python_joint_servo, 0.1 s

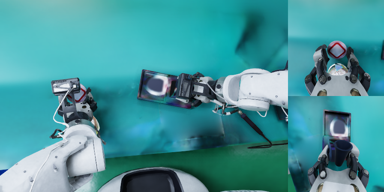R joints 8 -55 -49 -95 -21 0 1, 418 -66 50, 29 61 -74, 95 -25 17, 55. L joints 49 -34 -6 -111 -2 57 19, 423 259 71, 82 8 -57, 9 -100 -1, 59. Camera 181 174 867, 26 -14 -95, -11 -99 11
right.servo_j([0.147, -0.968, -0.858, -1.660, -0.374, 0.003, 0.019])
right.gripper.move(0.055)
left.servo_j([0.857, -0.587, -0.107, -1.935, -0.031, 0.987, 0.330])
left.gripper.move(0.059)

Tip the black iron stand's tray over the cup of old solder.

right.servo_j([0.129, -0.976, -0.858, -1.642, -0.381, 0.010, 0.005])
right.gripper.move(0.016)
left.servo_j([0.868, -0.597, -0.107, -1.920, -0.030, 0.983, 0.342])
left.gripper.move(0.049)
